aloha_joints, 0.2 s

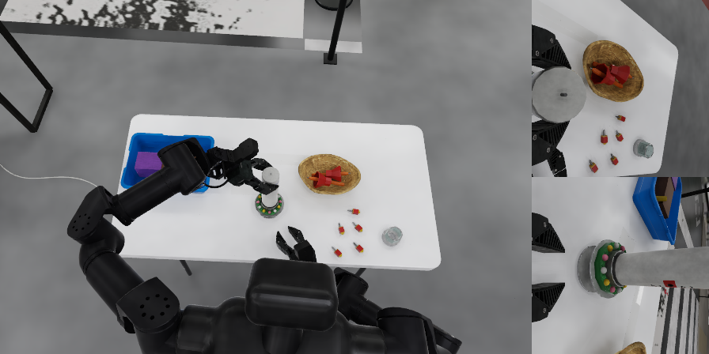R joints 2 -39 53 -115 -31 14 -27, 372 -13 46, 74 45 -50, 52 -85 0, 36. L joints -67 54 -65 -109 53 47 -32, 485 47 245, 21 -67 -71, -96 -29 -1, 57. Camera -26 35 1298, 44 3 -90, 9 -100 1
[-1.162, 0.934, -1.137, -1.906, 0.922, 0.827, -0.558, 0.53, 0.027, -0.681, 0.923, -2.012, -0.541, 0.252, -0.471, 0.34]

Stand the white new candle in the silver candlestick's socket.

[-1.152, 0.932, -1.144, -1.900, 0.914, 0.817, -0.558, 0.40, 0.027, -0.681, 0.923, -2.012, -0.541, 0.252, -0.471, 0.33]
